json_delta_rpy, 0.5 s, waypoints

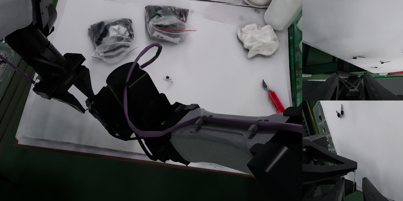R 284 84 76, 43 63 -65, -36 -53 -76, 20. L 295 105 68, -37 -53 -76, 82 -57 -1, 28. Camera 7 3 720, 41 -5 -91, -2 -100 4

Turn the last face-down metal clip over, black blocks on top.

{"right": {"position": {"x": -1.8, "y": -0.7, "z": -2.3}, "rotation": {"roll": 0.0, "pitch": 0.1, "yaw": 0.0}, "grip": 0.16}, "left": {"grip": 0.28}}
